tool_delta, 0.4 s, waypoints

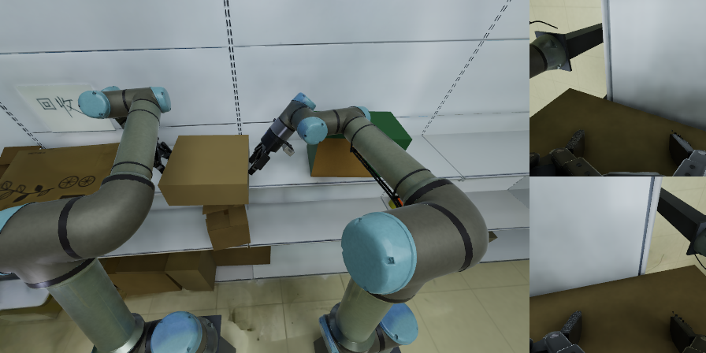R -62 554 573, -63 75 -23, 4 -26 -96, 88. L -357 553 562, 50 79 -34, -4 42 91, 87. Camera 1123, 0 72 69, 100 1 0

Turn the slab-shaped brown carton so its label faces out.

R502499503500500500500 L500502504498500501499
